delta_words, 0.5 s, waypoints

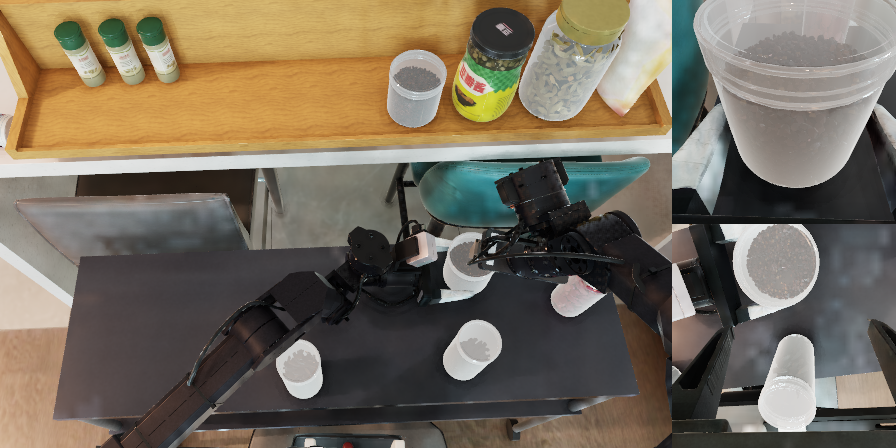R 232 732 308, -8 94 33, 98 14 -15, 89. L 206 870 349, 100 8 4, 4 -1 -100, 77. Camera 776, -1 89 45, 100 1 0

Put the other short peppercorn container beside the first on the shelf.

R right 9 up 34 near 22 tipaway 10 ccw 28 tipright 7 close 1 L left 102 up 171 away 49 tipaway 6 ccw 16 tipright 13 close 41
